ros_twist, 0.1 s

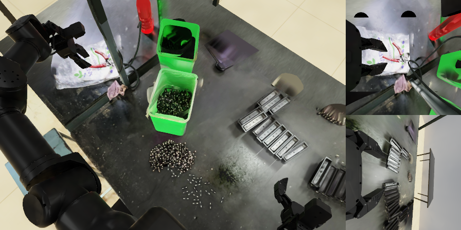R 483 -247 151, 81 9 -58, 12 -99 2, 108. L 343 744 80, 29 -5 -96, -52 -85 -11, 44. Camera 145 39 991, 27 24 -93, 67 -74 0

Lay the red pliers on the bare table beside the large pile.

right_twist: {linear: {x: 0.000, y: 0.000, z: 0.000}, angular: {x: 0.00, y: 0.00, z: 0.00}}
right_gripper: {position: 0.108}
left_twist: {linear: {x: 0.054, y: -0.050, z: -0.083}, angular: {x: 0.03, y: 0.02, z: -0.01}}
left_gripper: {position: 0.045}
